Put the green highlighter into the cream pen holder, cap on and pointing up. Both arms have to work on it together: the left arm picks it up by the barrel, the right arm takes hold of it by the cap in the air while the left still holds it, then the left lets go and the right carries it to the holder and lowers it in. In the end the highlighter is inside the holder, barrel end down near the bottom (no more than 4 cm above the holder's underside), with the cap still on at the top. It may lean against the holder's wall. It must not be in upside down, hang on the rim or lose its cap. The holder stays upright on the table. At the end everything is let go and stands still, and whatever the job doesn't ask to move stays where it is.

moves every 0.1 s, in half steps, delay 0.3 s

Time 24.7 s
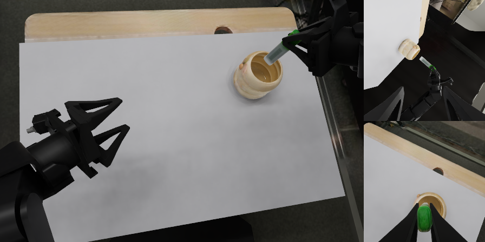C574 R566597317458575551578500563015e625571225 L491601277571532563481423561055e471595175

R509502506
R509502506
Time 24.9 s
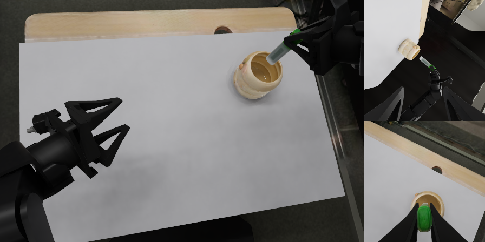C574 R567598318459576551578500563015e625570225 L491601277571532563481423561055e471595175

R509502506
R509500506
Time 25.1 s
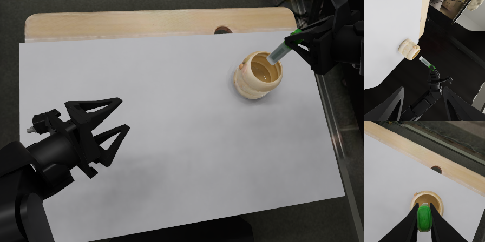C574 R567598318459576551578500563015e625570225 L491601277571532563481423561055e471595175

R508500503
R506500503
hold
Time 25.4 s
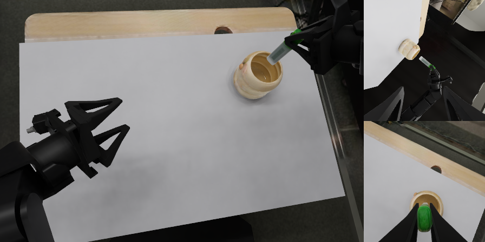C574 R568598318459576551578500563015e625570225 L491601277571532563481423561055e471595175

hold
hold
